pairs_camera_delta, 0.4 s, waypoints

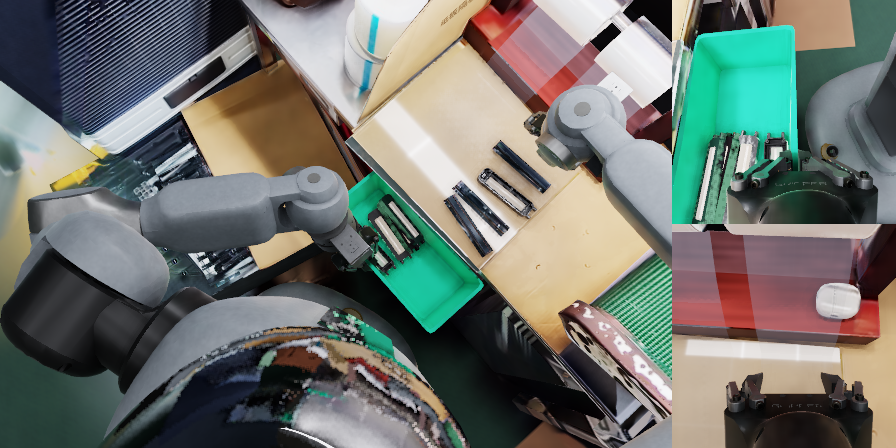R 385 -143 976, 24 -4 97, 68 72 -14, 70. L 71 84 1046, 37 40 84, -74 67 1, 7. Camera 998, 0 -19 -98

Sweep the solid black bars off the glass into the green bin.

R: position x=+3 y=+4 z=+19 rotation rx=-0.1 ry=+0.1 rz=-0.2 grip=-1 | L: position x=+0 y=+0 z=+0 grip=-7
